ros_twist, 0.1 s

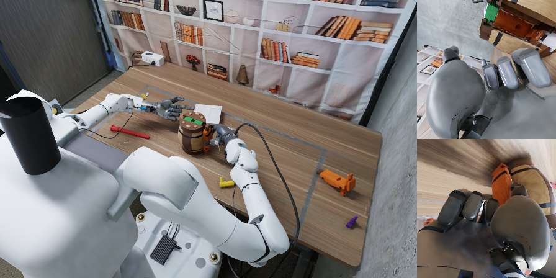R 494 -70 81, -3 50 -87, -100 -4 2, 41, tips -64 -139 233, -63 -193 232, -28 -136 138, -7 -141 132, 7 -152 120. L 566 86 164, -17 -88 45, 35 -48 -80, 61, tips -73 131 222, -73 205 222, -32 148 125, -15 158 120, 5 162 111. Camera -231 -439 965, 60 31 -73, 46 -89 0

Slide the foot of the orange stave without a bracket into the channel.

right_twist: {linear: {x: 0.000, y: 0.000, z: 0.000}, angular: {x: 0.00, y: 0.00, z: 0.00}}
right_gripper: {position: 0.050}
right_thumb: {thumb_x: 0.000, thumb_y: 0.000, thumb_z: 0.000}
right_index: {index_x: 0.000, index_y: 0.000, index_z: 0.000}
right_middle: {middle_x: 0.000, middle_y: 0.000, middle_z: 0.000}
right_ring: {ring_x: 0.000, ring_y: 0.000, ring_z: 0.000}
right_little: {little_x: 0.000, little_y: 0.000, little_z: 0.000}
left_twist: {linear: {x: 0.000, y: 0.000, z: 0.000}, angular: {x: 0.00, y: 0.00, z: 0.00}}
left_gripper: {position: 0.064}
left_thumb: {thumb_x: 0.000, thumb_y: 0.000, thumb_z: 0.000}
left_index: {index_x: 0.000, index_y: 0.000, index_z: 0.000}
left_middle: {middle_x: 0.000, middle_y: 0.000, middle_z: 0.000}
left_ring: {ring_x: 0.000, ring_y: 0.000, ring_z: 0.000}
left_little: {little_x: 0.000, little_y: 0.000, little_z: 0.000}
